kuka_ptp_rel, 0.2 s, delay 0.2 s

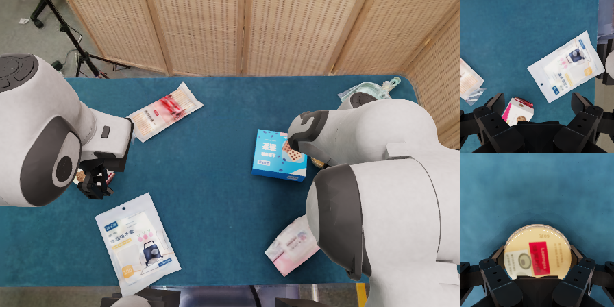R joints 22 29 -22 -132 28 157 17, 514 -285 13, 1 0 -100, -100 -7 -1, 74. L joints 0 -40 1 -154 1 113 46, 329 259 307, -2 0 -100, -100 0 2, 85. Camera 140 -8 904, 38 3 -92, 7 -100 0

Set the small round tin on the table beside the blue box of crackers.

R: PTP_REL {A1 0.16, A2 0.01, A3 -0.15, A4 0.05, A5 -0.17, A6 -0.11, A7 0.29}
R: GRIP(85.0)
